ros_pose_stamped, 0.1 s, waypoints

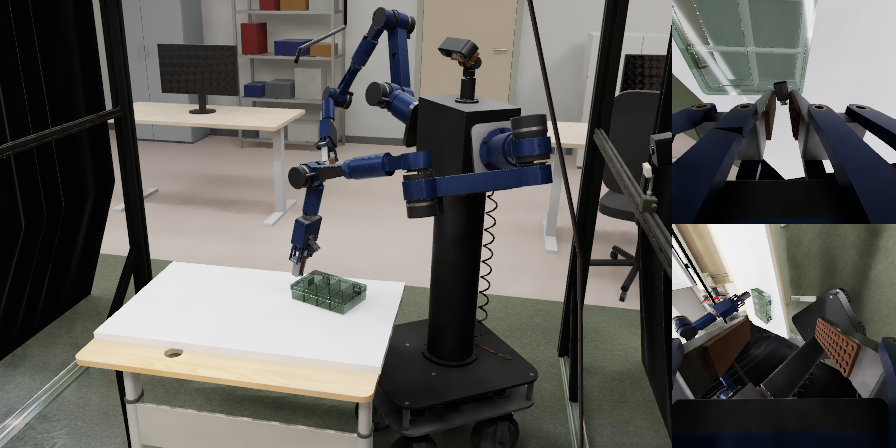R 232 -449 285, 24 70 -67, -54 -48 -70, 66. L 483 -18 90, 15 -18 -97, 80 60 1, 14. Camera 980 1676 882, -32 -88 -34, -94 34 0
right_pose: {position: {x: 0.2324, y: -0.4490, z: 0.2854}, orientation: {x: -0.860, y: 0.308, z: 0.006, w: 0.406}}
right_gripper: {position: 0.0659}
left_pose: {position: {x: 0.4834, y: -0.0180, z: 0.0899}, orientation: {x: 0.447, y: 0.886, z: -0.050, w: 0.108}}
left_gripper: {position: 0.0137}

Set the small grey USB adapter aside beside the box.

right_pose: {position: {x: 0.2325, y: -0.4498, z: 0.2854}, orientation: {x: -0.860, y: 0.309, z: 0.006, w: 0.406}}
right_gripper: {position: 0.0667}
left_pose: {position: {x: 0.4597, y: 0.0078, z: 0.0869}, orientation: {x: 0.446, y: 0.886, z: -0.059, w: 0.113}}
left_gripper: {position: 0.0051}
